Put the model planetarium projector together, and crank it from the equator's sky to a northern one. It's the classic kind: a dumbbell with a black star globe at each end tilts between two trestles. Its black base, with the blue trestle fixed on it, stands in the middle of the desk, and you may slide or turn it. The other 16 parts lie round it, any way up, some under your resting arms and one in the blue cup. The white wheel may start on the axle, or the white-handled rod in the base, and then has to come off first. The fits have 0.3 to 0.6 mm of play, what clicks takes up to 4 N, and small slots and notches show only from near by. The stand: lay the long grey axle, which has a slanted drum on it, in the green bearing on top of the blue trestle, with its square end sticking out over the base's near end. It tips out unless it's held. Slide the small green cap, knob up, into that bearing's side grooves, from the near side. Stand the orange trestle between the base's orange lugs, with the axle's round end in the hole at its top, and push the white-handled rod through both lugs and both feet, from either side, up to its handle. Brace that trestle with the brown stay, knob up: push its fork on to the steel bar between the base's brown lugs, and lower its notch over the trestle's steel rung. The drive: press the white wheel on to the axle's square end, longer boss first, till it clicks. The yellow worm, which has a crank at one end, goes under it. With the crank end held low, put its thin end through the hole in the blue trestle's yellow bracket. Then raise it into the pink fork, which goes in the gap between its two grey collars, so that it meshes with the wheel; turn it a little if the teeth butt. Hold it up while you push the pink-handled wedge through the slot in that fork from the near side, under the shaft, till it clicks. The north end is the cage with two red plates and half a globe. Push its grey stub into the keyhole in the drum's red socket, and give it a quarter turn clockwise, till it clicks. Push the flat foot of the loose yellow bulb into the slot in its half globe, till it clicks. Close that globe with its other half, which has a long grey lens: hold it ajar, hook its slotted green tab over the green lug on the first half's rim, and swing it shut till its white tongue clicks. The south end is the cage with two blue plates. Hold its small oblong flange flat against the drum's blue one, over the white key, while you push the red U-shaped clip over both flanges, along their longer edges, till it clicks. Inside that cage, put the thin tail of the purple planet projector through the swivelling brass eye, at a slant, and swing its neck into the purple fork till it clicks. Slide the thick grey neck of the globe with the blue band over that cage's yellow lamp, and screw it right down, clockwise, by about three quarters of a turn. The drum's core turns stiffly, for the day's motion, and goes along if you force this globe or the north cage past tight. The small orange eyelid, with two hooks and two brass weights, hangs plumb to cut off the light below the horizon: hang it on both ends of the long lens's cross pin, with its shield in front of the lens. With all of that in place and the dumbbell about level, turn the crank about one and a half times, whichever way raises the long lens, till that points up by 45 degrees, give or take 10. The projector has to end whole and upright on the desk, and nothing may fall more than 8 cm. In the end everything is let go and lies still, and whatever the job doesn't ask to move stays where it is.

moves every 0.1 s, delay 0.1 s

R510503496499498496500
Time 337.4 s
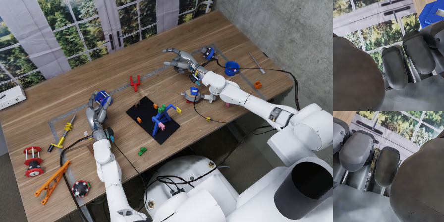C561 R498728450401508490506467406095e621715360 L430737404557485581432547556094e470716265

R520507491498497493500
R529509489497497490500
R530510485496496489500
R528508486497495490500
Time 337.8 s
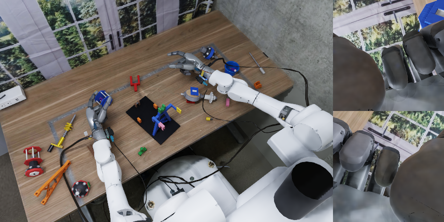C561 R507731446403519486507463407095e631711359 L430737404557485581432547556094e470716265

R528508486497495490500
R531510486497496489500
R529509487497496490500
R529509486497496490500
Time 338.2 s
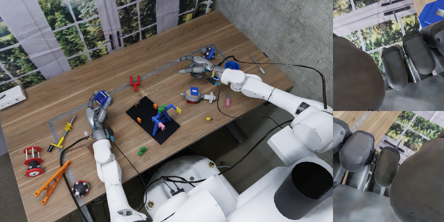C561 R518735441408532478507458410095e644703359 L430737404557485581432547556094e470716265

R531510485497495489500
R529510487497495489500
R529509487497496489500
R530510486497496489500
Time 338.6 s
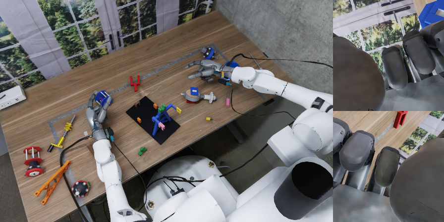C561 R530739435415544471506453412095e653693359 L430737404557485581432547556094e470716265

R528509487497496490500
R529510487497496489500
R531510486497495488500
R529509487497496489500e510487493
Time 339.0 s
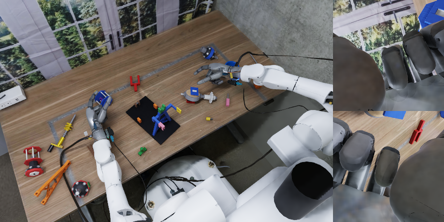C561 R542743429425555463504448415095e660683359 L430737404557485581432547556094e470716265

R524508489497497491500e508497490
R519506491498497494500
R516504494499498495500
R514504495499498495500
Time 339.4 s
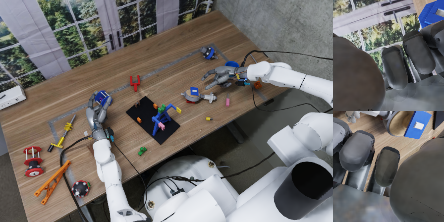C561 R552747424435562457501444417095e663679356 L430737404557485581432547556094e470716265

R511503496499498496500e502505494
R508502497500499497500e501510493
R506501498500500498500
R505500498500499498500
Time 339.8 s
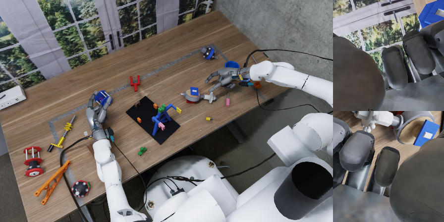C561 R555748423438565455500443418095e664680355 L430737404557485581432547556094e470716265

R507502497499499497500
R507502497499499497500
R505501498e500507495
R503501499e499509495
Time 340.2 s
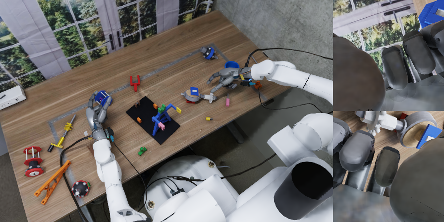C561 R558749422441566454499442418095e664679354 L430737404557485581432547556094e470716265

hold
R499498501
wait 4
R496502501502498496500
R492506502504496493500
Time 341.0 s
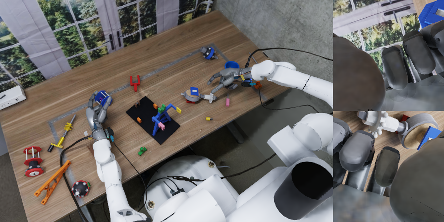C561 R558749422442567454499443418095e663680354 L430737404557485581432547556094e470716265

R485510501506492490500
R482514500508490487500e482501527
R480514500509490486500e478509526
R477513498507490487500
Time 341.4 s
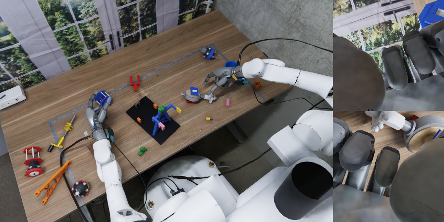C561 R553753423459580456499451413095e658679363 L430737404557485581432547556094e470716265

R477513498507490487500
R478514498507491488500
R485509496504494493500
R488508496502496496500
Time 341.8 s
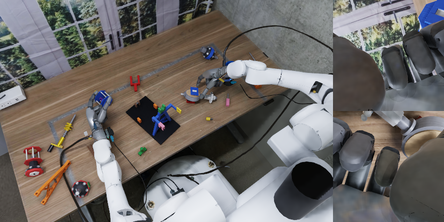C561 R545758423479589461502460408095e649683372 L430737404557485581432547556094e470716265

R490509498502498497500e487513504
R492507496e490512501
R494507497
R495506499
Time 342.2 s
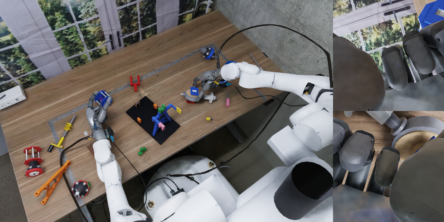C561 R541760422482591462504462407095e644687374 L430737404557485581432547556094e470716265

R494506497
R495506497
R495506497
R496506498
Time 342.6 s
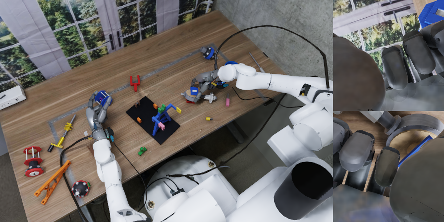C561 R538762421482591462504462407095e642689375 L430737404557485581432547556094e470716265

R497505499
R499503499500500499460
R500502500500500499460
R500502500500500499460
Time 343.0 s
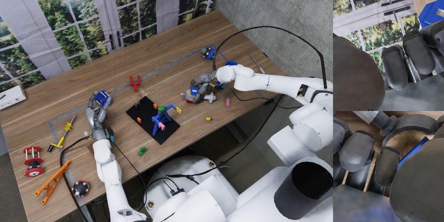C561 R537763421483591462504462407078e641690375 L430737404557485581432547556094e470716265

R501502499499500500460
R501502499499500500460
R501502499
R501502500
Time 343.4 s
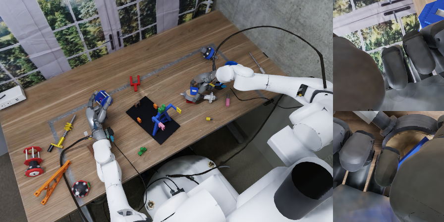C561 R537763421483591462504462408078e641690375 L430737404557485581432547556094e470715264

R502502500
R501502499
R501502499
R501502499
R501502499
R501502499
R501502499
R501502499
R501501499
R501494499 L502494494501503504500
R501487499 L504487488501506507500
R495475502 L507482483501509512492
R489464507500500502490 L510478481502511515492
R479463508499501505490 L509481483502510513494
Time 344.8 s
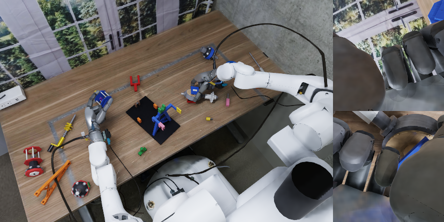C561 R537758420484590460503460408078e640688377 L433732399566492574433538564088e467713261

R474466508497501506490 L508486486502508511500
R471469506496501506490 L509488488502507510500
R481478507499502504490 L505493492501505506500
R480481504498502505490 L504492493501505507500
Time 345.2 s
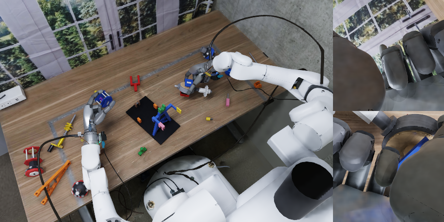C561 R528747422477587457505456410078e635688380 L437726393575500566436526572083e463710258

R473480502495502506490 L507490492501506509500
R467475504494502508490 L508488490502507510500
R478481505497502505490 L506491493501505507500
R480482503496503505490 L505491494501505507492
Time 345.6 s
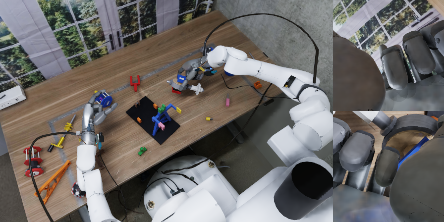C561 R517740423469582451506450413078e627690383 L440722390580508559441517579083e460707257

R474478502495503506490 L508490492501507509492
R469474501494503507490 L509488491502508510500
R479480503496502505490 L504492494501505507500
R480480502496503504490 L505493495501505507500
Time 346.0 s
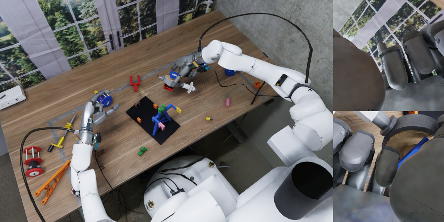C561 R508734422462576446507445417078e620691385 L443719387584516552446510584075e458705256

R475476500494504505490 L509492493502506509500
R469471498493504507490 L510489492502507510500
R480479501495503505490 L506493494501505506500
R481479500494504504490 L506492495501505507492
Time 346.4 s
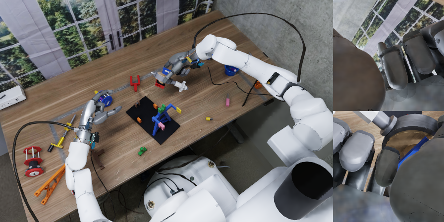C561 R499727421455568442507438422078e612692387 L447716384586525545453503588075e456703257

R477475498492506504490 L510492494501507509492
R471470495491505505490 L511489493502508510500
R481478499495504504490 L507492495502505506500
R483479496493505503490 L509493495501506508500
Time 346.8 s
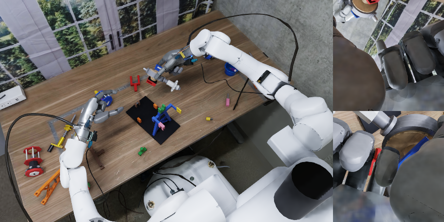C561 R490719419448559438505430429078e603691388 L450713382586533539460496592067e454701257

R480476491489507502490e494469518 L513493493501509511500
R480474490490507502490e499461522 L512489494502508510500
R483473487488510500490e498459521 L514489493502509512492
R482471477483512498490e491463517 L519489491502512515492
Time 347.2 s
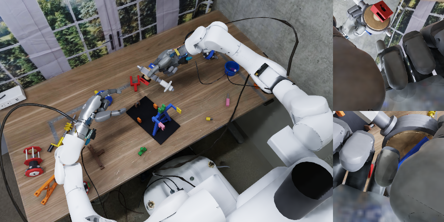C561 R483713416443550435502422437078e599685392 L455710379584544530472490595064e451698259

R488473467480513495490e490469514 L520486492503513516494
R495476461478515492490e494471512 L520487493503512516500
R505482456479514490490e504471512 L519489494503511514495
R513488452478514487490e513469512 L518490494503511513500
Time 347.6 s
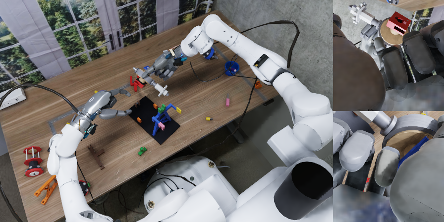C561 R479708406436540434494412453078e599676396 L464706375576563517493482598053e448693261

R518495458481513487490e517468511 L514493496502508510500
R523506461484510486490e521470510 L517492496502509511500
R524516464488507488490e522474507 L521493494502512515500
R514521479496503494490 L524491495503513516495
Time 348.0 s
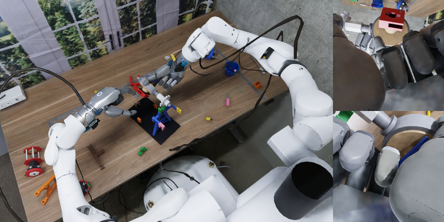C561 R484708393433535435478407472078e603669398 L469704373568573510508480598051e446691263

R506520490 L524490496504513516495
R502510496 L525492497503513516500
R501502498e503485503 L526492498503513516500
R499497500e502478505 L527492498503513516500
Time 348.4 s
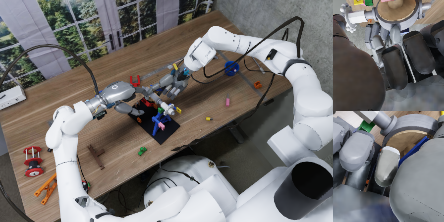C561 R487715389433536435474407475078e607667398 L479702371550586502529481594046e443687268

R500497501 L527493498503513515500
L527494499503513515500
R499497500e500486503 L528496500503513516500
R498497501e500482503 L529496501503513516500
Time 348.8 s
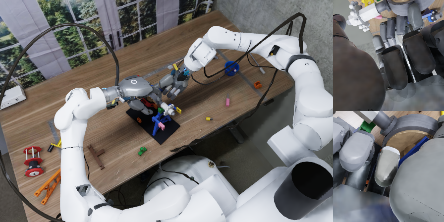C561 R487715388433536435474407475078e608662399 L489701370530595498549486586046e442684275

R500497502 L526497501503512514500
R500498500 L518498501502508509500
R499497500 L515499501501506507500e496488511
R499496500e499487502 L513501502501505507500e496486510
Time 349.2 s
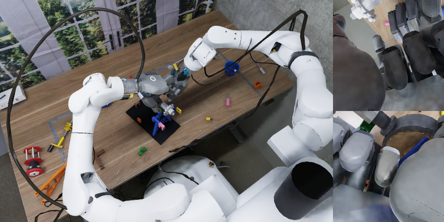C561 R487715389433537435474407475078e609658400 L498700370514599499562492578046e442682283

R499496500e499484502 L513500501501505507500
R500497501 L510500501501504506500
R499498501 L507500500501503503500
R499497500 L506501501500503503500
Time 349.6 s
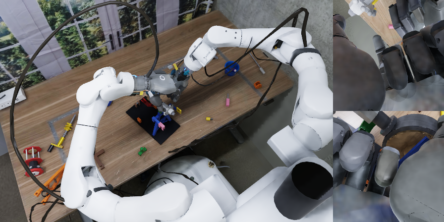C561 R487715389433537435474407475078e609655401 L502700370505600500567497574046e441678287

R498497500e498490501 L506502502500503503500e497489506
R498497500e498488501 L508502502501503503500e497488505
R500497501 L506503501500502504500
R500497501 L505501500
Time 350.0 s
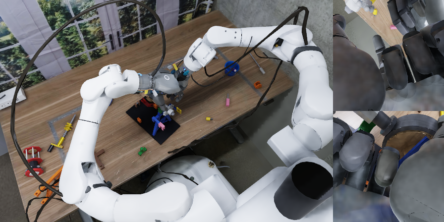C561 R487715389433536435474407475078e609653401 L504701371501600500570499572046e441675289

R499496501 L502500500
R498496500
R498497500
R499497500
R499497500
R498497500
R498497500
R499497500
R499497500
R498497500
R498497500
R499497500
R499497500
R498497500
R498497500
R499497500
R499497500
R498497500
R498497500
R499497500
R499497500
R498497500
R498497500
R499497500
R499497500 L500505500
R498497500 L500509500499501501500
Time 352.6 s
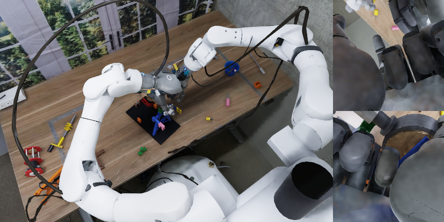C561 R487715389433537435474407474078e609652401 L505702371500600500570500571046e441675290

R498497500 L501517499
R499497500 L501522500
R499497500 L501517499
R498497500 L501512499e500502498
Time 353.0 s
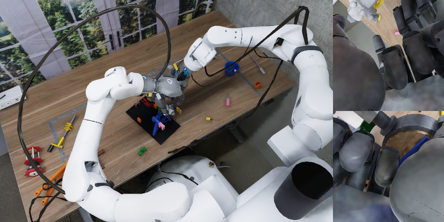C561 R487715389433537435474407474078e609652401 L505708371498600499571502571046e442677290

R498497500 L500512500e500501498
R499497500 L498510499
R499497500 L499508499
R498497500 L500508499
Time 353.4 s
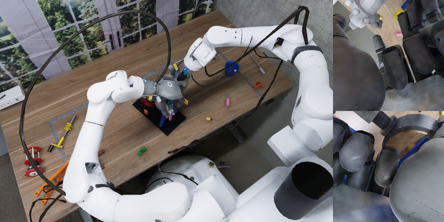C561 R487715389433537435474407474078e609652401 L505712371499600499571501570046e442679289

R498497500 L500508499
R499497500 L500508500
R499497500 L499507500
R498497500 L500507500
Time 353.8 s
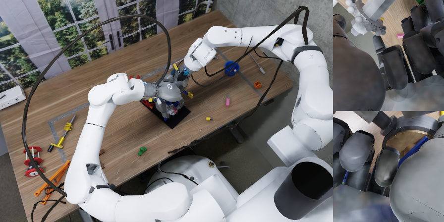C561 R487715389433537435474407474078e609652401 L505715371499600499571502570046e443680288

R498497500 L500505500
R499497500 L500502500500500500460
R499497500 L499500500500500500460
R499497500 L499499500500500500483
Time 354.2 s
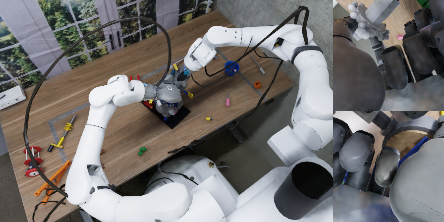C561 R487715389433537435474407474078e609652401 L505717371499600499571502570020e443681288

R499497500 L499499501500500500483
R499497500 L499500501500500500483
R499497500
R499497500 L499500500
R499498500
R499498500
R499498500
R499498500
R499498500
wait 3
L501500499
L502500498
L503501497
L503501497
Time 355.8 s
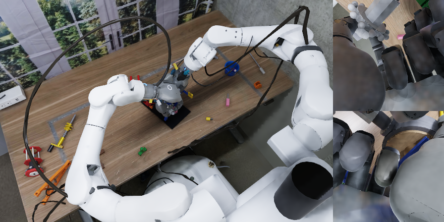C561 R487714389433536435474407474078e609652401 L505716371499600499571502571020e443681288

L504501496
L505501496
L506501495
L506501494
